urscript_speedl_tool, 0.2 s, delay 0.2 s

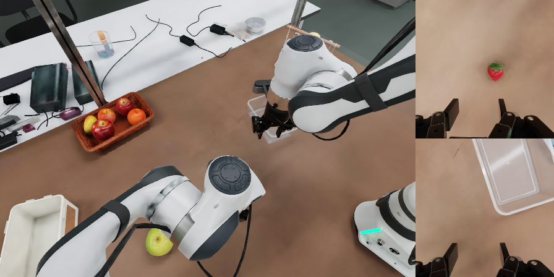R 204 634 434, 0 100 1, 100 0 9, 60. L 35 680 183, 2 100 8, 95 1 -30, 58. Camera 773, -1 83 55, 100 1 0

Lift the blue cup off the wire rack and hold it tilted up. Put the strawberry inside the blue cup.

speedl(in_tool([0.226, 0.155, -0.053, 0.00, 0.01, 0.22]), a=5) # right
rq_move(66) # right
speedl(in_tool([0.004, 0.006, 0.026, -0.01, -0.01, 0.05]), a=5) # left
rq_move(105) # left
